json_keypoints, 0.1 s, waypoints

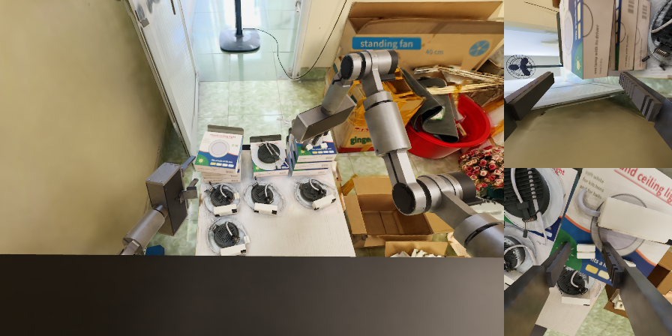R 622 -174 130, 13 7 -99, 48 -88 0, 36. L 505 175 158, 88 -22 -42, -42 4 -91, 71. Base. Head 0 57. Camera 145 -2 740, 54 1 -84, 1 -100 -1
{"right": {"points": [606.8, -182.8, 249.2, 608.6, -150.1, 130.5, 635.4, -198.8, 130.5]}, "left": {"points": [399.7, 200.6, 208.4, 486.3, 176.4, 117.0, 524.7, 173.1, 199.1]}, "base": [0.0, 0.0, 0.000], "head": [0.000, 0.998]}

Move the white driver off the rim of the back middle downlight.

{"right": {"points": [603.6, -183.7, 252.8, 595.7, -132.8, 134.3, 641.6, -216.6, 133.8]}, "left": {"points": [399.4, 199.7, 208.2, 486.9, 176.9, 117.4, 524.3, 172.6, 198.8]}, "head": [0.000, 0.992]}
